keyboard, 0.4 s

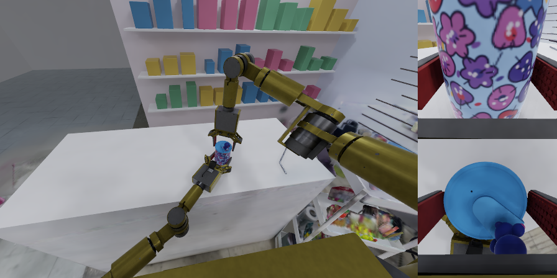R 80 465 482, 0 100 0, 94 0 -34, 82. L 83 528 488, 52 3 85, 85 -1 -52, 74. Base. Head -10 42. Camera 1590, 1 65 76, 100 -2 0

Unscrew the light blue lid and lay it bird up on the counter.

R> a2 s2 x46 L> x40
